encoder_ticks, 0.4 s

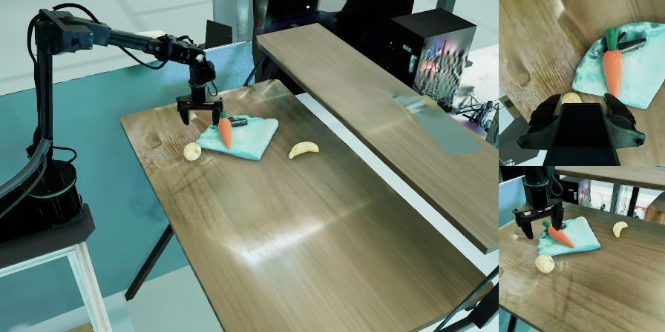R joints 12 15 12 4 61 -56, 329 80 82, 2 6 -100, 91 -42 -1, 56. Camera 60 -797 692, 31 71 -63, 92 -40 0
2189,2220,2186,2098,2738,1414,56

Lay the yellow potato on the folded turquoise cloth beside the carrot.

2186,2184,2251,2073,2717,1462,56
